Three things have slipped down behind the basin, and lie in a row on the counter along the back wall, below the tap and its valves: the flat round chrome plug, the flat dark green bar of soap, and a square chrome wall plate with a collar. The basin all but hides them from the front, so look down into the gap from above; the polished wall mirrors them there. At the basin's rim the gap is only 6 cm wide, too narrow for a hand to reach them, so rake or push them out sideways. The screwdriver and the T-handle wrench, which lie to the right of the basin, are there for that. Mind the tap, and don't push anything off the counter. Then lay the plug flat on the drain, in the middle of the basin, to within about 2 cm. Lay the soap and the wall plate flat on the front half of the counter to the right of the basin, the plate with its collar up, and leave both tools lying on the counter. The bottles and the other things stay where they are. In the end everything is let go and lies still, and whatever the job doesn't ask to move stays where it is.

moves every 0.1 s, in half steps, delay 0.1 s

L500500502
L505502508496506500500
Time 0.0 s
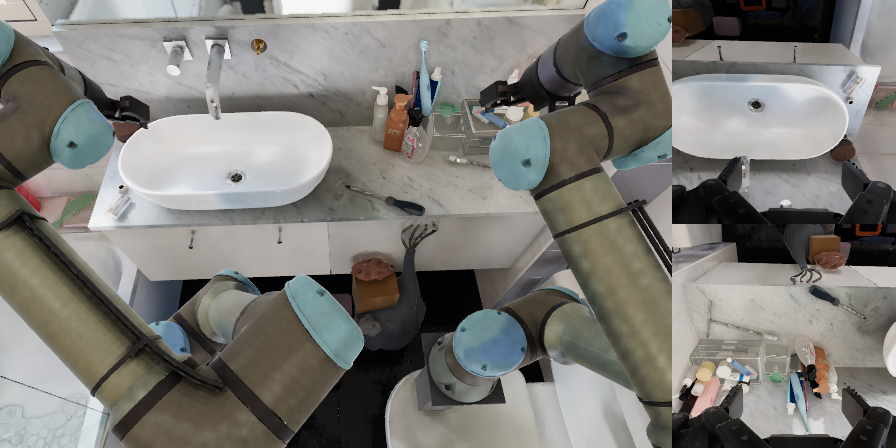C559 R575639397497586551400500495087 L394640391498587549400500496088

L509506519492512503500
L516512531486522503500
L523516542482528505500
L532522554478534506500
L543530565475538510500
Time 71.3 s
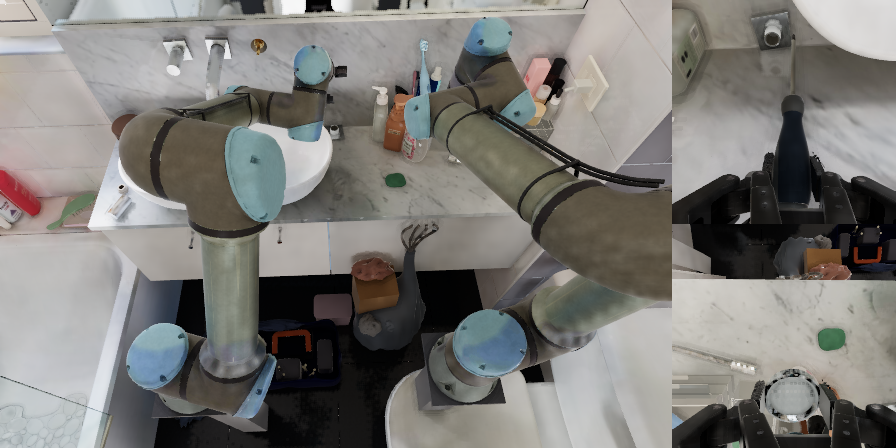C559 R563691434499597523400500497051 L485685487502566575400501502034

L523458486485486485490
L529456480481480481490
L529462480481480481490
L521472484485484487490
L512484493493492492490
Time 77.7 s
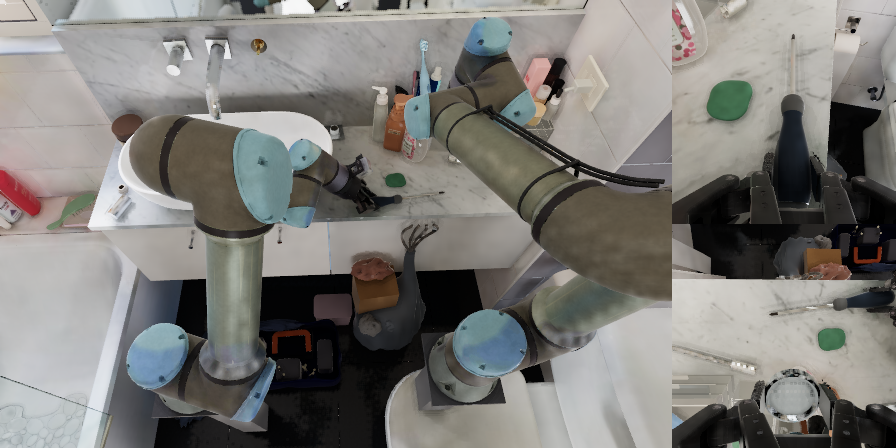C559 R563691434499597523400500497051 L521743415559580512522498402034

L500500500498500500521
L500498500498500500521
L500496502500500500516
L498460500
L498428500
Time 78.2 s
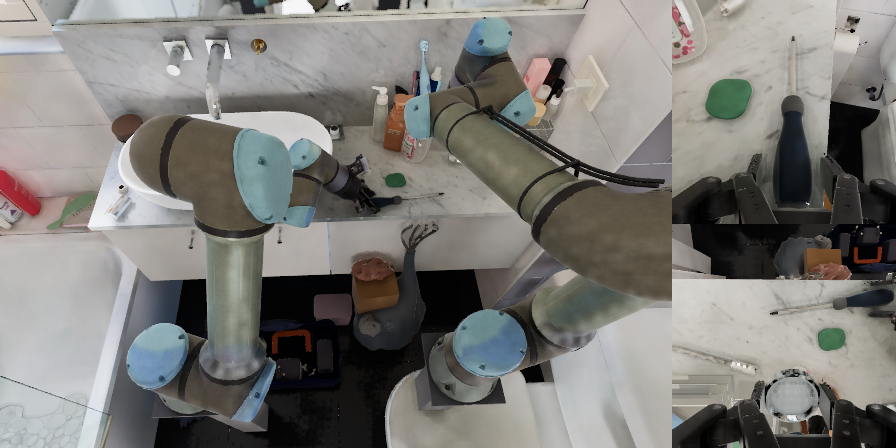C559 R563691434499597523400500497051 L521742415559580511522497402055

L480392497499504512509
L466386494498506522509
L449378492498508530517
L449384490498510532510
L447384490498510532517
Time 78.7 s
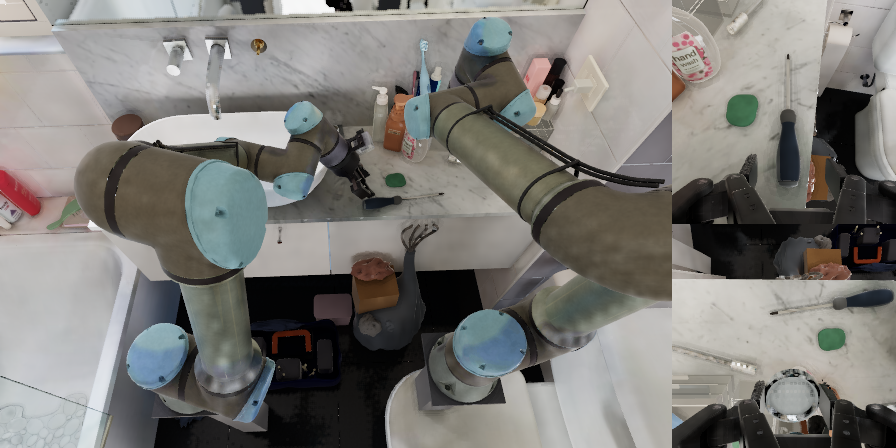C559 R563691434499597523400500497051 L513716413546589507518499402071

L447382490498510532510
L451392491498508530516
L457404493498508528508
L475446494497506516507
L490476497498502506500
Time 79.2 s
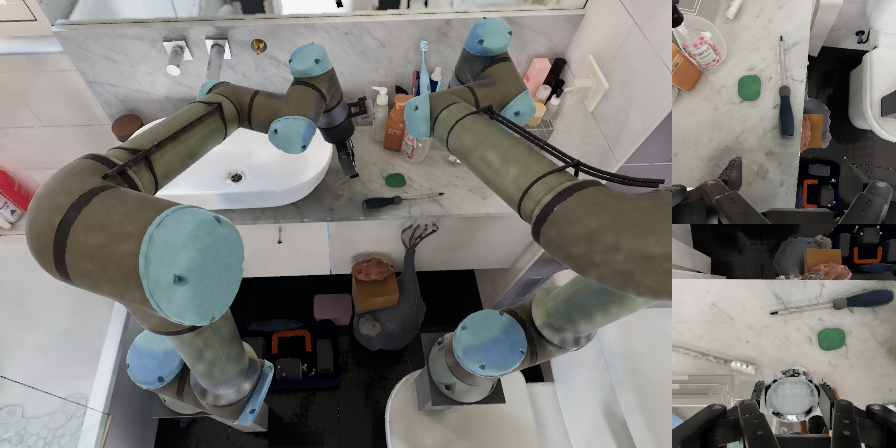C559 R563691434499597523400500497051 L503693412525597504511501401088

hold
hold
hold
hold
L488498505
L459486519502502502500
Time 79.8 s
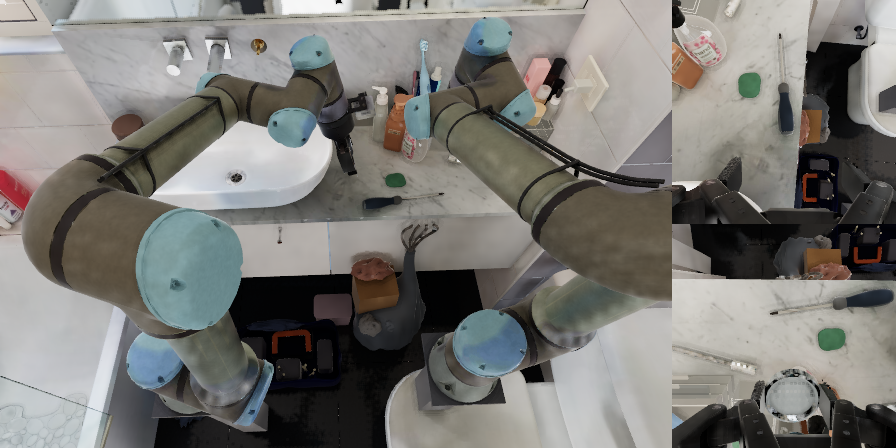C559 R563691434499597523400500497051 L503693412525597503511500401088

L416470538504502506500
L371450553507502508500
L330438560507500510500
L295426554507500512500
L270420540505502516500
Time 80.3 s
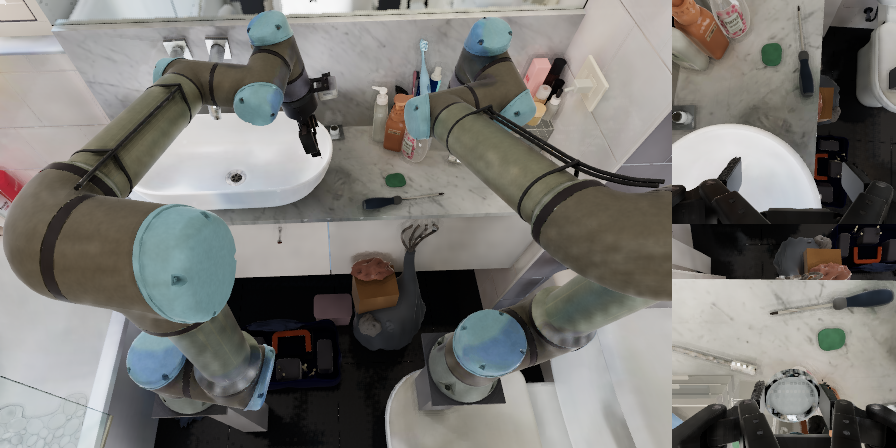C559 R563691434499597523400500497051 L472683423520598507510505401088

L253412517503504516500
L247410492501504516500
L249406461499502514500
L263410436497502514500
L284412415495504512500
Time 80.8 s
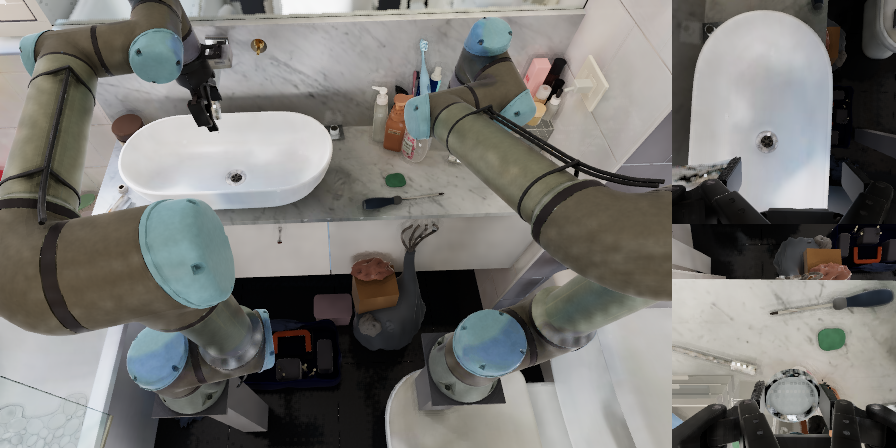C559 R563691434499597523400500497051 L416663419508599507507506400088

L309420401495504512500
L340426393493504511500
L372438397493504509500
L405448408494504504500
L435462428496502502500
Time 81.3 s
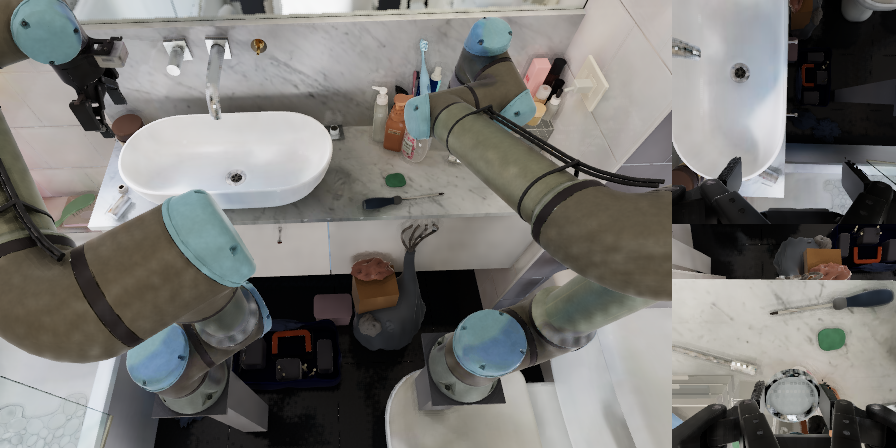C559 R563691434499597523400500497051 L380647396501600501504501400088

L461476455
L483490479
L496496494
hold
hold
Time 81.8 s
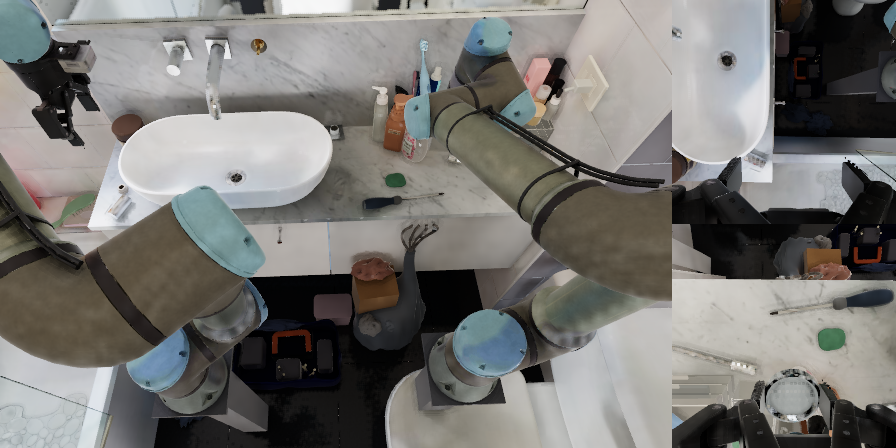C559 R563691434499597523400500497051 L375644391500600500503500400088

hold
R481502509
R432508535
R356518566498500500490
R278534588
R211554582
R297542548
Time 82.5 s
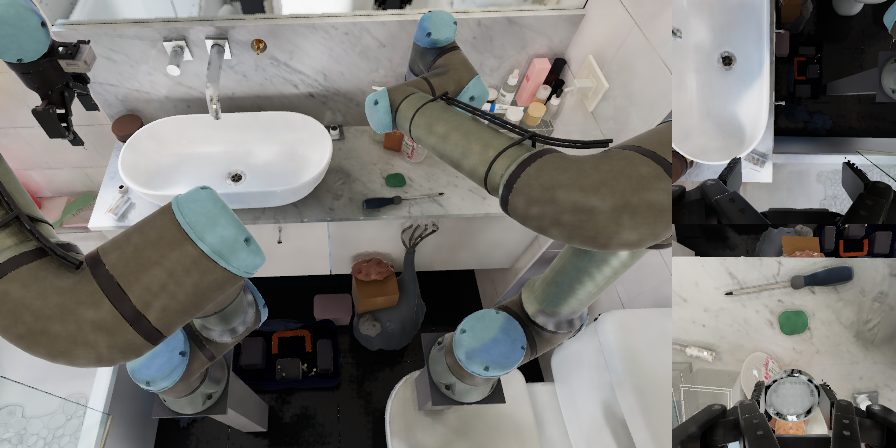C559 R527697447499598522400500497051 L375644391500600500503500400088

R269552528498500500490
R220572506
R249566500
R261574469
R249582443502500500490
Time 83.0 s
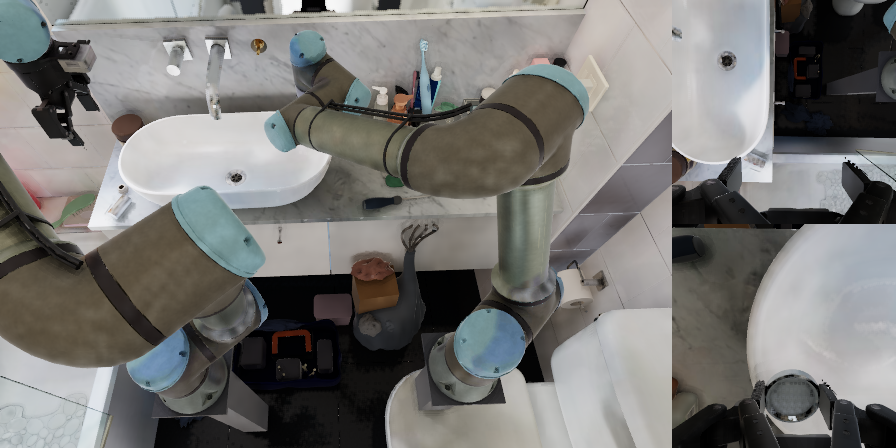C559 R479709450499598521400500497051 L375644391500600500503500400088

R278572445
R323566438
R349560436502500500490
R347562431
R437530466
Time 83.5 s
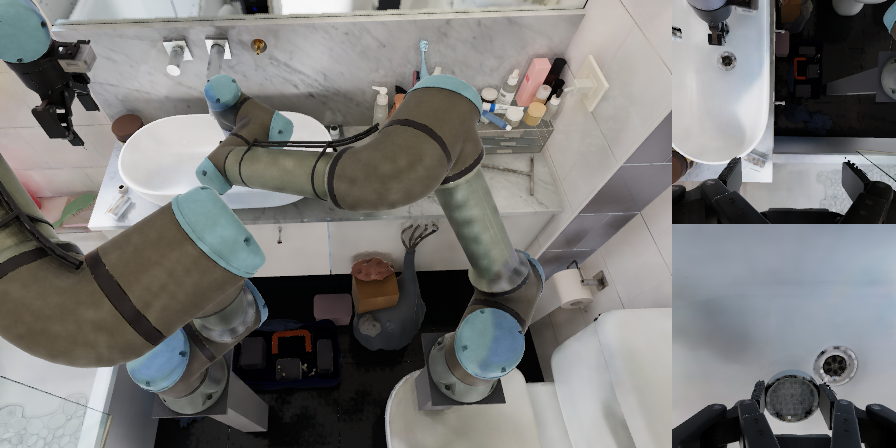C559 R429727434499598522400500497051 L375644391500600500503500400088

R483508491
hold
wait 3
R490506507
R483512511
R477518516
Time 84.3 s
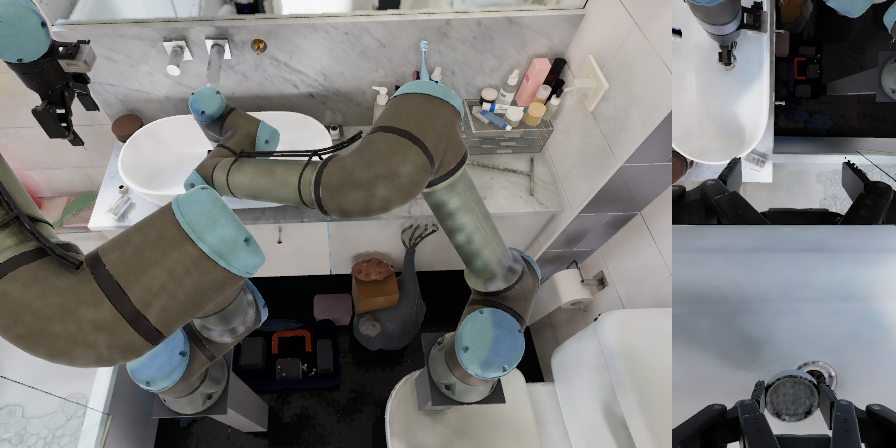C559 R426728434499597522400500497051 L375644391500600500503500400088

R479520516
R479520516
R481520515
R481518515
R483516515
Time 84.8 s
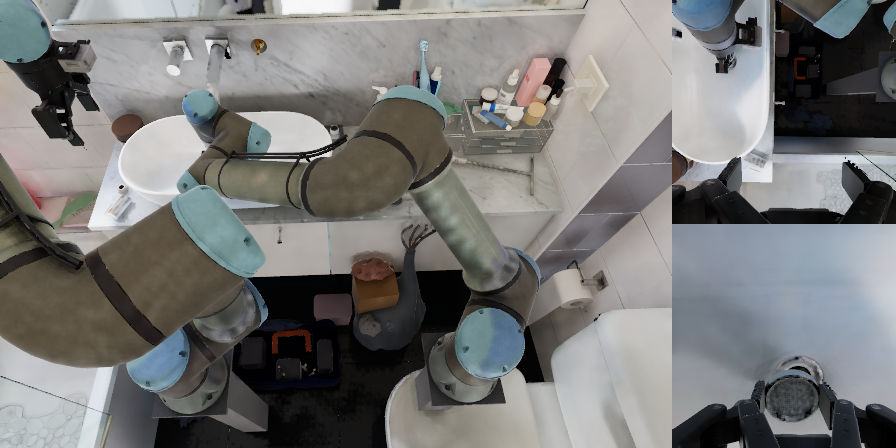C559 R420733437499597522400500497051 L375644391500600500503500400088

R489522513
R495528510
R497530510
R499520508
R500512504
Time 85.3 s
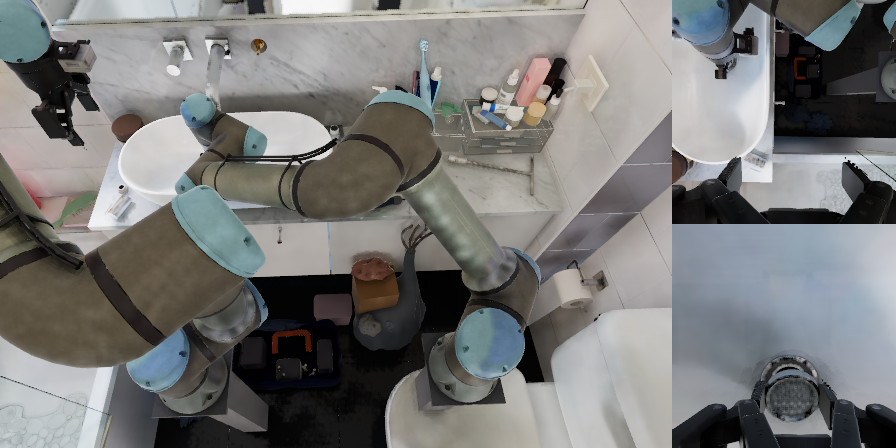C559 R418738439499597522400500497051 L375644391500600500503500400088

R502504502500500500516
R502502500500500500516
R504500500500500500516
R504500500500500498512
R509478491
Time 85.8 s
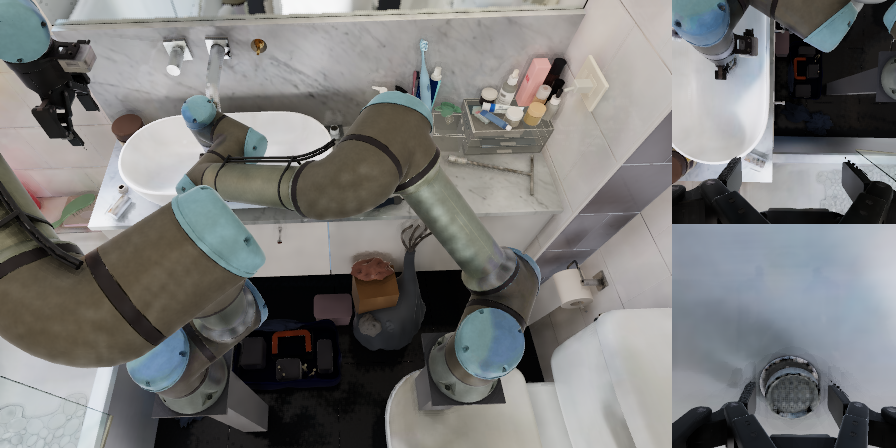C559 R418739439499597522400500497067 L375644391500600500503500400088

R513456483
R539426479
R561410482
R579400484
R581400486
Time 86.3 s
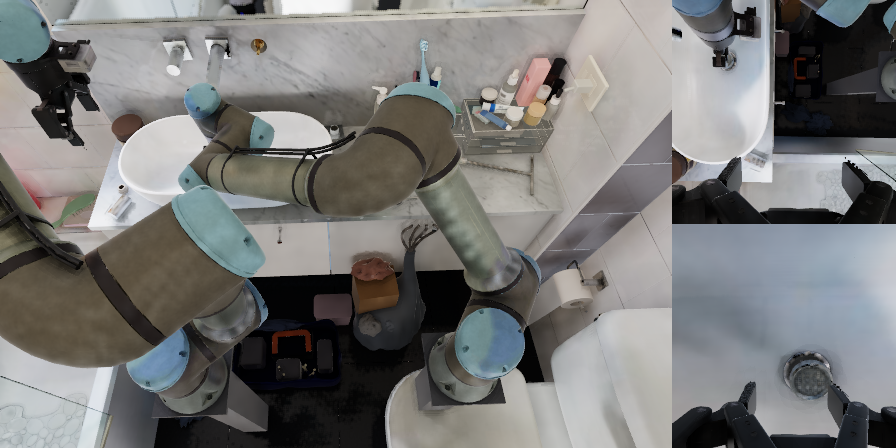C559 R428723436500597522400501497067 L375644391500600500503500400088

R581402488
R582402492
R583404506
R583406516
R583410534500500502491
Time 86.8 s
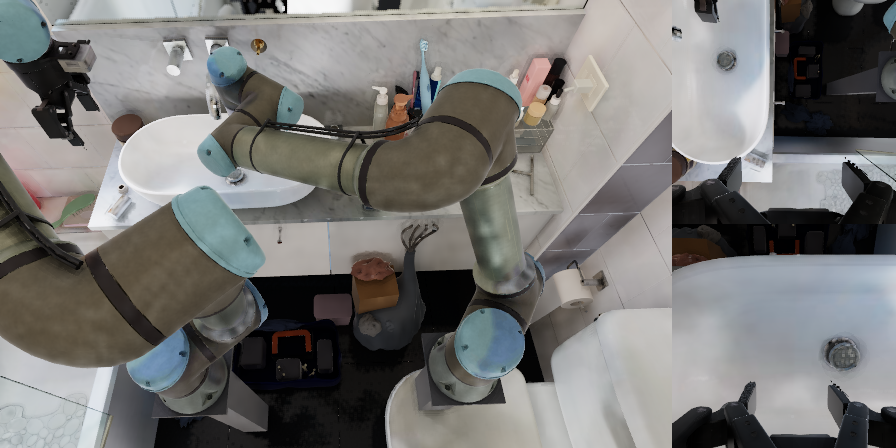C559 R447701436500597522400501497067 L375644391500600500503500400088

R581414544500500502491
R578416557500500500485
R576418559500500500494
R555440544500500500493
R536462528
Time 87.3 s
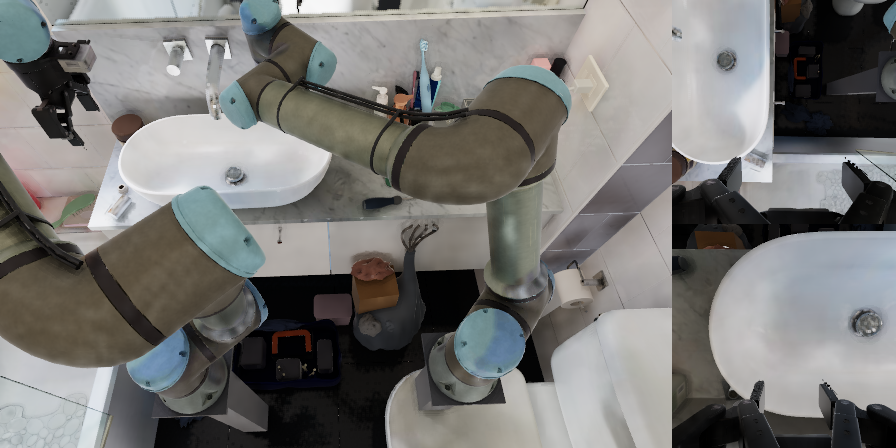C559 R464683448500597522400500497052 L375644391500600500503500400088

R511484509
R504492504
hold
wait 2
R512520521
R545576573
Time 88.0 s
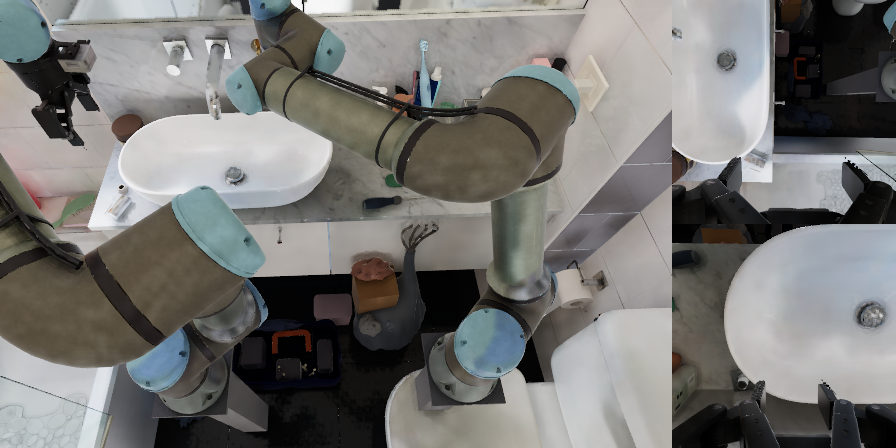C559 R466682449499597523400500497050 L375644391500600500503500400088

R595646632
R637690657
R650686642
R617636594
R559568542
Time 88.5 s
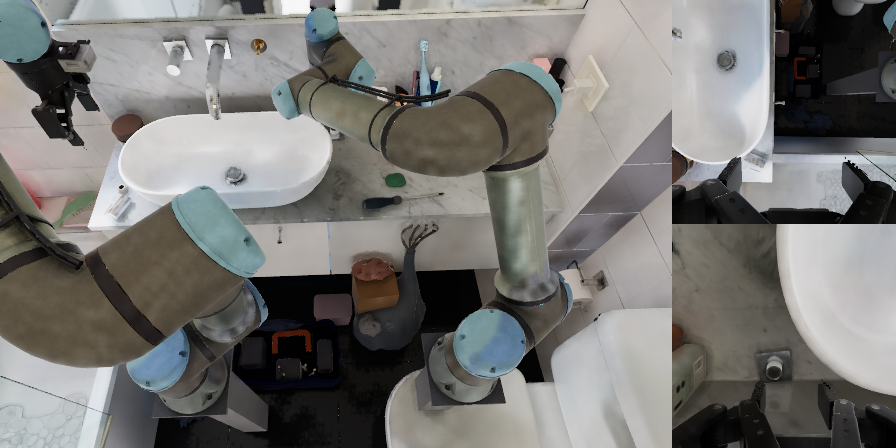C559 R492717479499597523400500497050 L375644391500600500503500400088

R515520509
R500504500
hold
hold
hold
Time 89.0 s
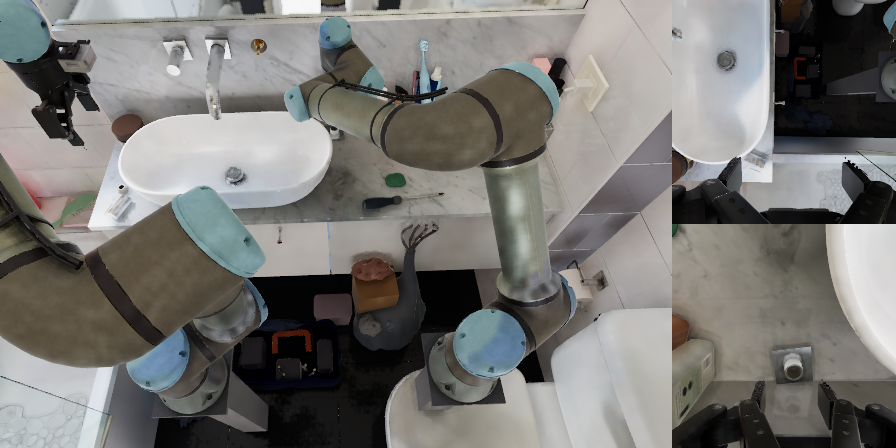C559 R494719480500597522400500497050 L375644391500600500503500400088

hold
R495540514
R485618541
R483650549
R490598531
R499528510
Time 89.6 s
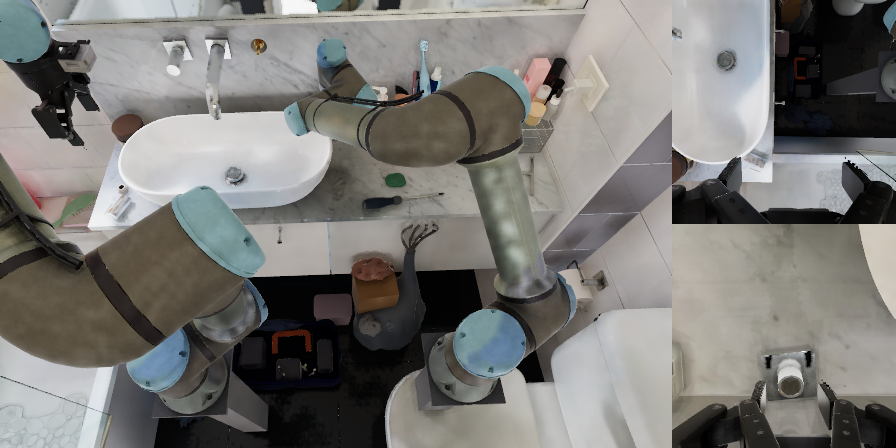C559 R492740486500598522400500497050 L375644391500600500503500400088

R500496502
R500496502
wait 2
R502504502
R502508500
R502514500
R500518498
R500516500
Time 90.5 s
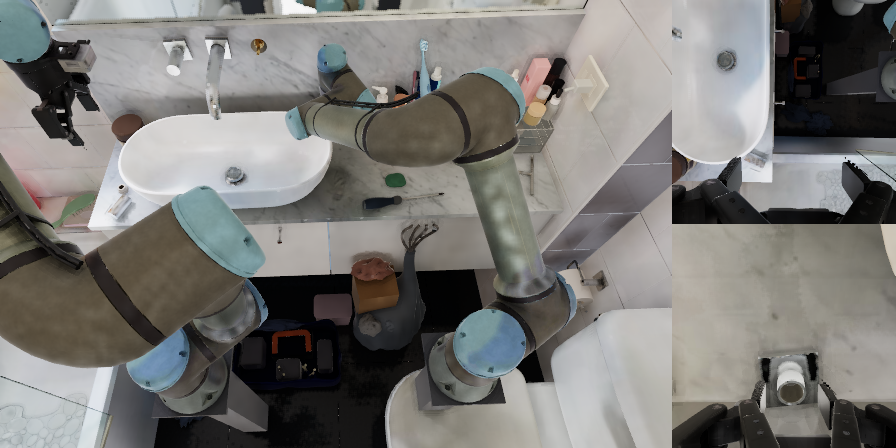C559 R492741486499597523400500497050 L375644391500600500503500400088

R500510500
R500506500500500500460
R500504500500500500460
R502504498500500500460
R502504498500500500467
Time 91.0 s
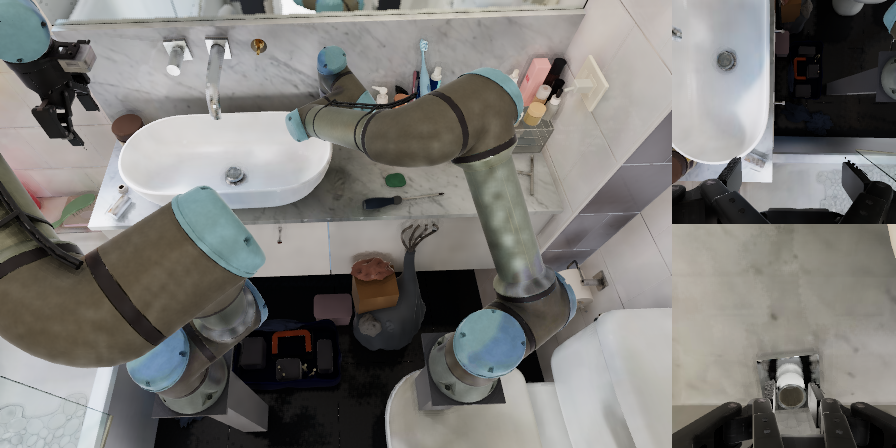C559 R492742487499597523400500497027 L375644391500600500503500400088

R502504498500500500473
R502504498498500500473
R502504498498500500473
R502504498
hold
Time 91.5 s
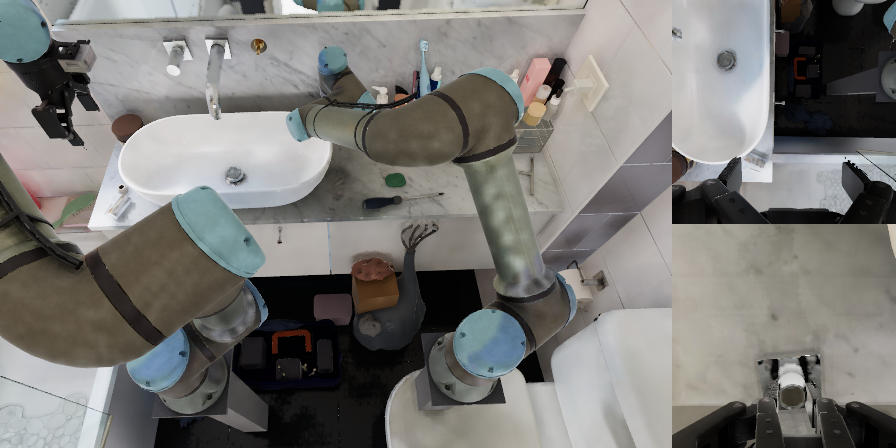C559 R492742487499597523400500497027 L375644391500600500503500400088

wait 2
R501460488
R500416478
R504392470
R506404468
R521414450
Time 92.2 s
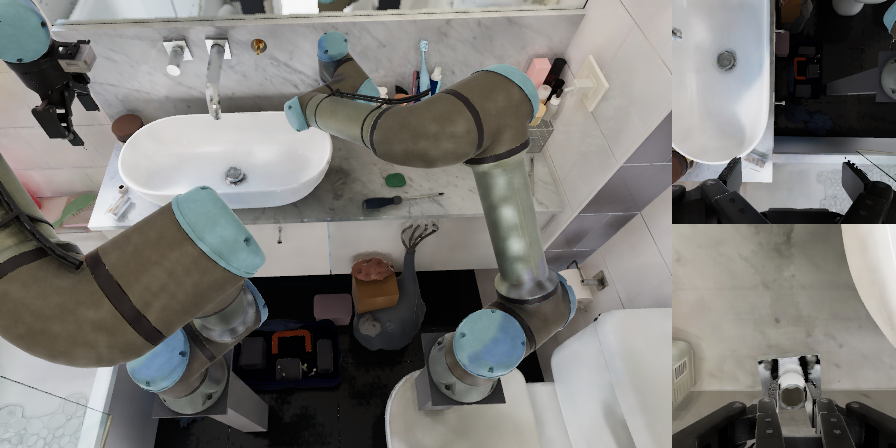C559 R493727482499598522400500497027 L375644391500600500503500400088

R530410436
R523440452
R509472481
hold
hold
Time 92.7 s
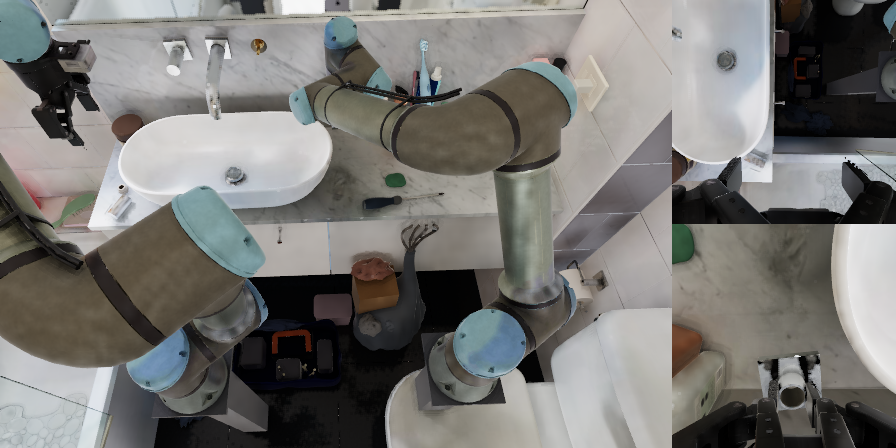C559 R497716474499598522400500497027 L375644391500600500503500400088

hold
R503504492
R514516467
R529532432
R543542401
R556550382
R563552373
R564548377
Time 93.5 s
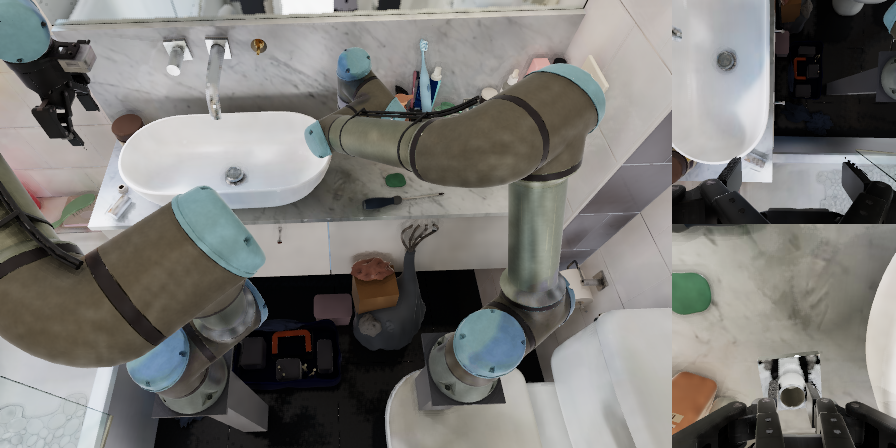C559 R506725455499598522400500497027 L375644391500600500503500400088

R555538398
R535524433
R516510471
R503500492
hold
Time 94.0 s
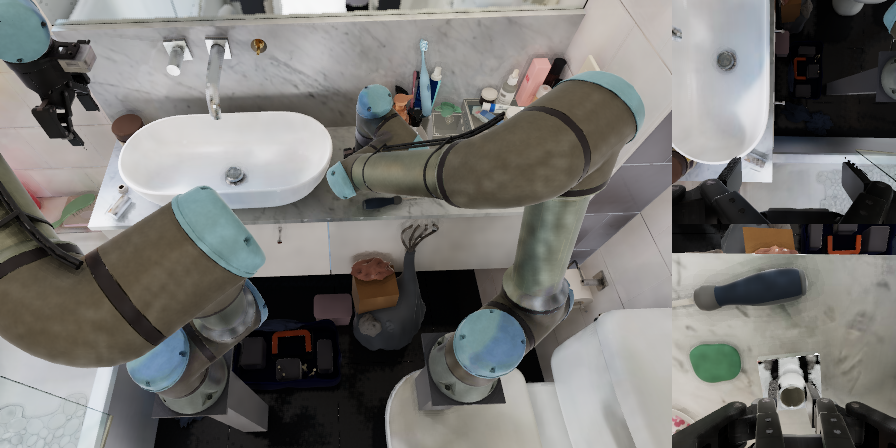C559 R515732438499598522400500497027 L375644391500600500503500400088

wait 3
R500512500
R500524500
R500534500
R500534500
R500536500
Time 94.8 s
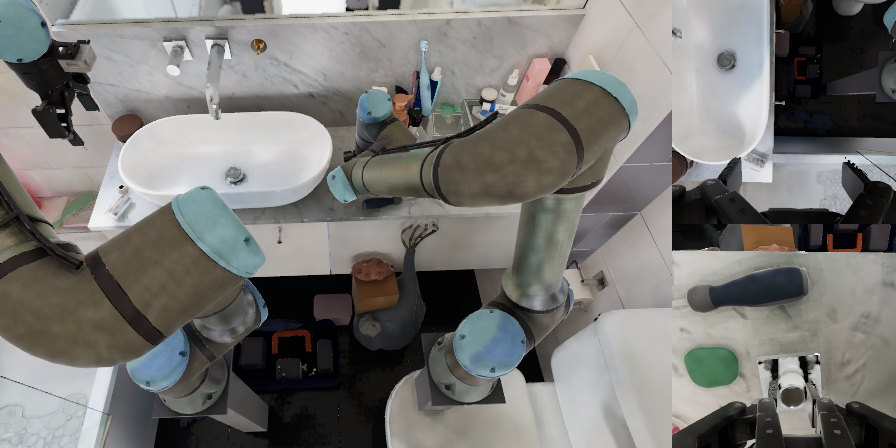C559 R515736438499597522400500497027 L375644391500600500503500400088

R500536498
R500532498
R500518498500500498516
R500506500500500498516
R500500500500500500516
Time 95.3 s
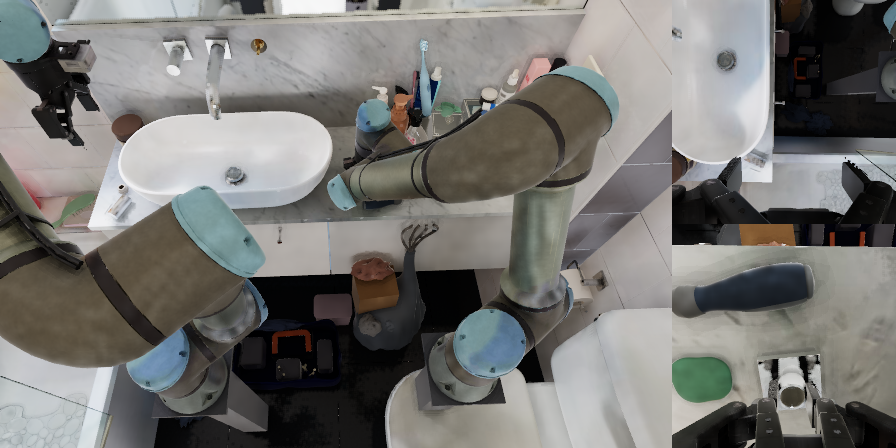C559 R515741438500597522400500497033 L375644391500600500503500400088

R500498500500500500509
R500474500
R504452500
R516438501
R530444500
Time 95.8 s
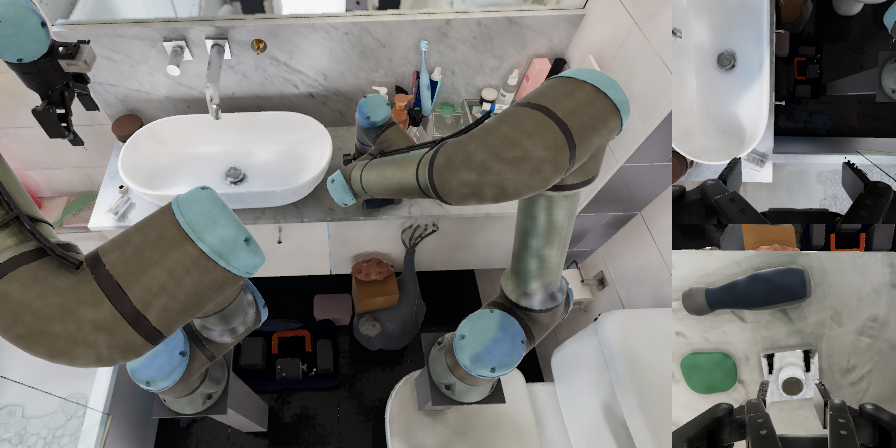C559 R516735438500597522400501497043 L375644391500600500503500400088

R562436498500500502512
R582424494500500502512
R598414491500500500520
R598414491500500500509
R598416491500500500516
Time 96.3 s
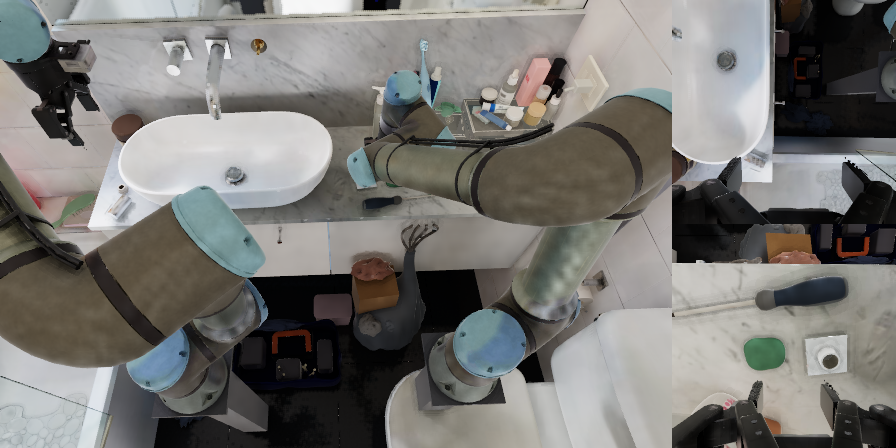C559 R534718436500597522400500497062 L375644391500600500503500400088

R598414495500500500509
R596414493500498500516
R598412495500498500509
R598414493500500502517
R598414493500500500509
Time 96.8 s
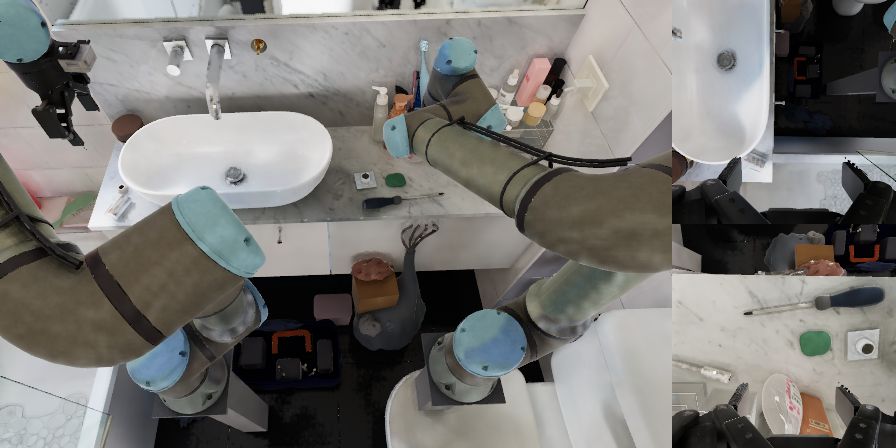C559 R556698435500597522400500496079 L375644391500600500503500400088

R560446496500500500508
R524476498
hold
hold
hold
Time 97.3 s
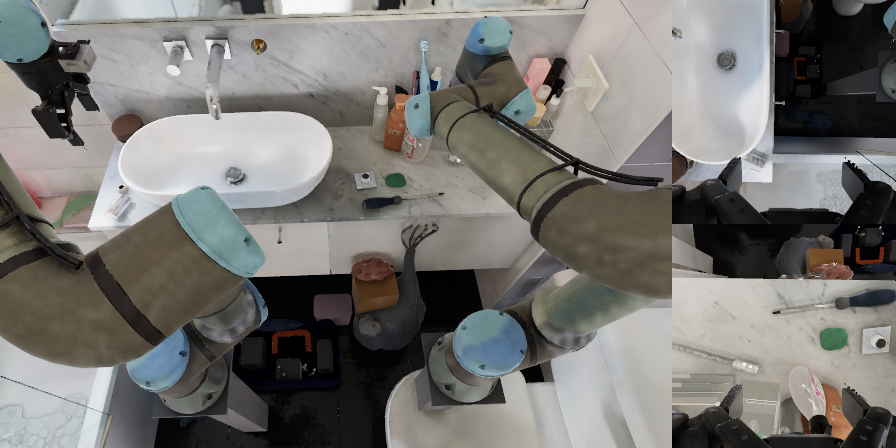C559 R564691434500597522400501496088 L375644391500600500503500400088

hold
hold
hold
hold
hold
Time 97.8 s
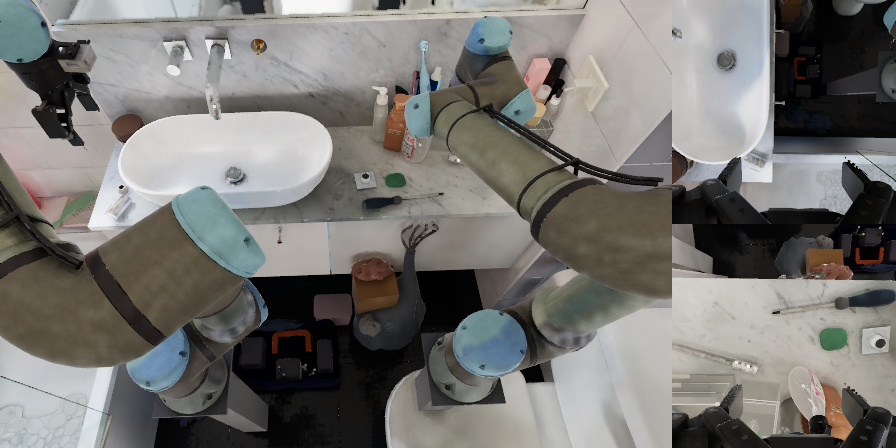C559 R564691434500597522400500496088 L375644391500600500503500400088

hold
hold
hold
hold
hold
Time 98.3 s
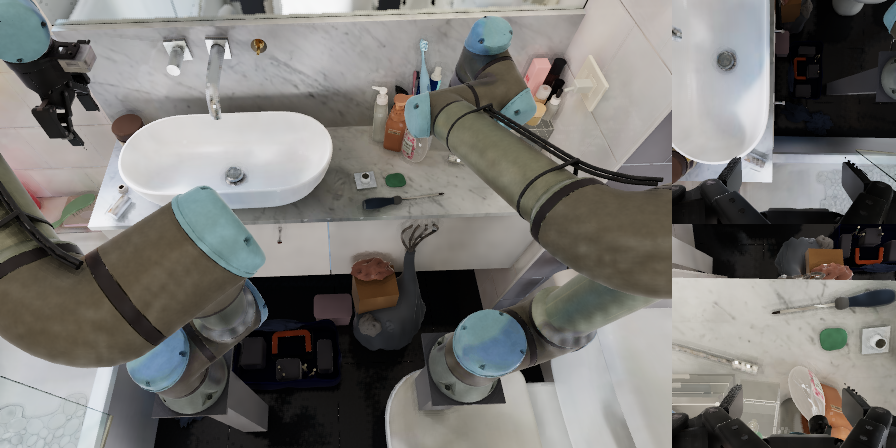C559 R564691434500597522400500496088 L375644391500600500503500400088

done
